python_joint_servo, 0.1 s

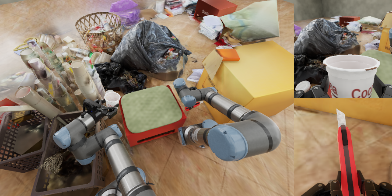R joints 71 -113 144 -113 -114 80, 228 -329 96, -25 -35 -90, -97 17 20, 33. L joints 93 -112 136 -166 -147 33, 381 203 381, 47 -81 -34, -87 -50 0, 79. Camera -97 249 1016, 51 -29 -81, -51 -86 -1
right.servo_j([1.242, -1.980, 2.519, -1.974, -1.996, 1.404])
right.gripper.move(0.033)
left.servo_j([1.618, -1.952, 2.379, -2.902, -2.558, 0.580])
left.gripper.move(0.079)

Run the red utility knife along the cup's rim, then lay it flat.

right.servo_j([1.245, -1.985, 2.512, -1.963, -1.994, 1.407])
right.gripper.move(0.000)
left.gripper.move(0.039)
